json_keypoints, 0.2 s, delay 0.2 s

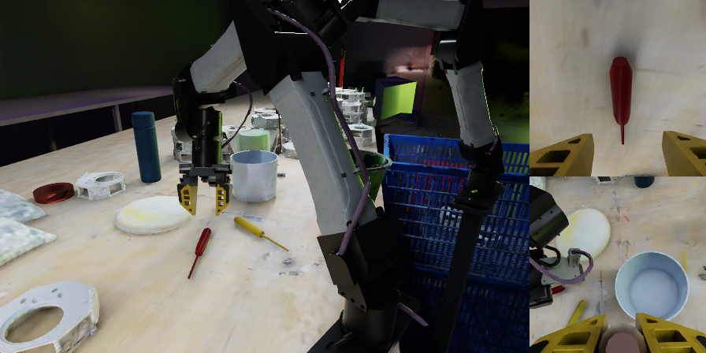R 384 59 281, 54 46 -70, 44 -87 -23, 17. L 346 304 66, -24 27 -93, -74 -67 -1, 42. Camera -124 629 342, 65 -68 -35, -72 -69 0
{"right": {"points": [319.6, 3.6, 365.3, 376.3, 74.7, 285.0, 392.6, 43.0, 276.7]}, "left": {"points": [374.0, 271.2, 178.0, 322.5, 283.4, 65.9, 368.5, 324.8, 66.4]}}

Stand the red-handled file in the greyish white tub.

{"right": {"points": [378.1, -9.9, 342.2, 442.9, 61.2, 269.7, 453.6, 42.6, 264.3]}, "left": {"points": [374.4, 276.0, 129.9, 321.7, 289.0, 18.5, 368.0, 329.9, 18.5]}}
